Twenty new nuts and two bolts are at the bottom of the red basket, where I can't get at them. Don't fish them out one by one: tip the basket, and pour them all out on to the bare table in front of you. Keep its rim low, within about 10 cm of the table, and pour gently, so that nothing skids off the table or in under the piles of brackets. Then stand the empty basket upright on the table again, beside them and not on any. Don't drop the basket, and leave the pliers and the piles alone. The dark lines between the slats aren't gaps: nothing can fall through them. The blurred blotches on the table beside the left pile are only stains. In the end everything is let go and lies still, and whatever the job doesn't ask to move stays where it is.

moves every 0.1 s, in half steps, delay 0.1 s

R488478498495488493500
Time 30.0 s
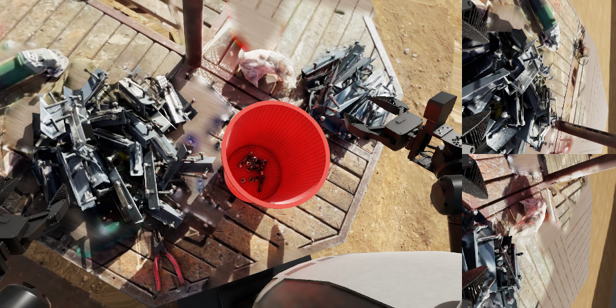C574 R607665329457556571585499552092e633619199 L421668272509559581599501488092e488626173

R474456495490474486500
R457436503493466484493e587484570
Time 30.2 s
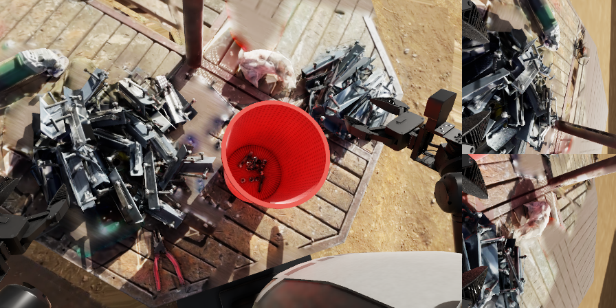C574 R605662328454561564581498559092e639618203 L421668272509559581599501488092e488626173

R449440501493468484493e583482582
R440446497491468484491
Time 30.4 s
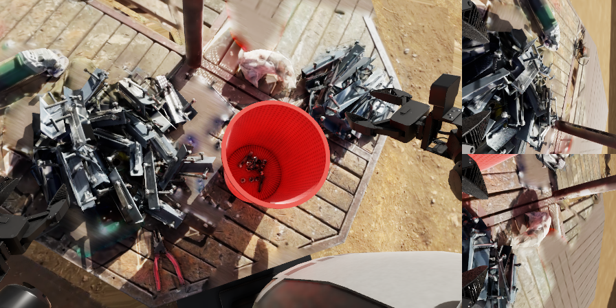C574 R601656328451567556573496568088e647617211 L421668272509559581599501488092e488626173

R432448496490466486494
R429452498492466486493
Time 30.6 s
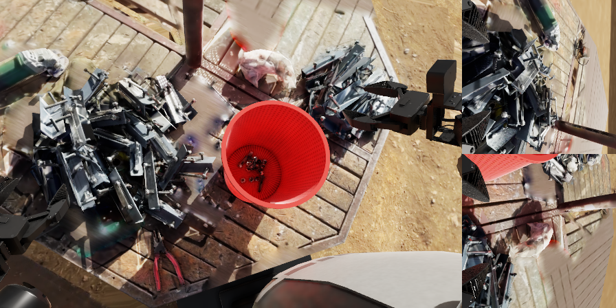C574 R595652327449572547565496576084e653615221 L421668272509559581599501488092e488626173

R429460498492470486495
R447472499495480491500
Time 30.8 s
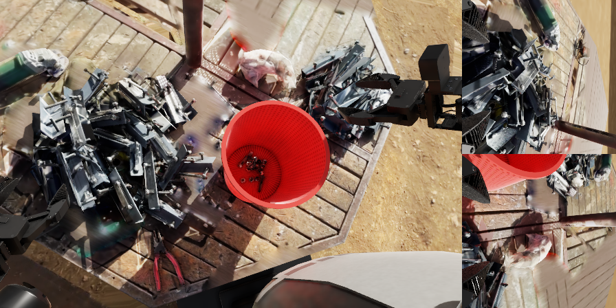C574 R588649326448576539557496582080e656613232 L421668272509559581599501488092e488626173

R445474498497478491495
R437480491492474488500
